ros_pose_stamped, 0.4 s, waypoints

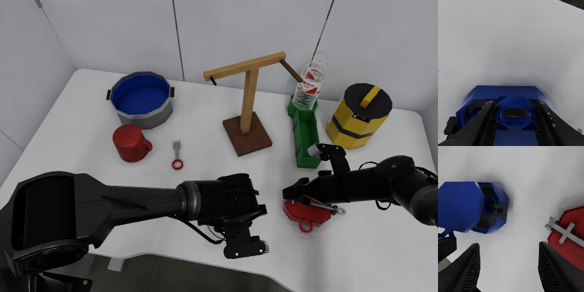R 292 -174 125, 13 60 -79, 38 -77 -52, 45. L 217 -36 76, 13 5 -99, -33 94 1, 31. Camera 20 -46 716, 52 9 -85, 17 -98 0
right_pose: {position: {x: 0.2916, y: -0.1739, z: 0.1255}, orientation: {x: -0.932, y: -0.165, z: -0.121, w: 0.300}}
right_gripper: {position: 0.0455}
left_pose: {position: {x: 0.2170, y: -0.0364, z: 0.0757}, orientation: {x: -0.169, y: 0.983, z: 0.015, w: 0.067}}
left_gripper: {position: 0.0307}

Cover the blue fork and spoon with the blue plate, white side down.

right_pose: {position: {x: 0.2916, y: -0.1741, z: 0.1253}, orientation: {x: -0.932, y: -0.165, z: -0.121, w: 0.300}}
right_gripper: {position: 0.0462}
left_pose: {position: {x: 0.2212, y: -0.0421, z: 0.0712}, orientation: {x: -0.162, y: 0.984, z: 0.008, w: 0.078}}
left_gripper: {position: 0.0201}
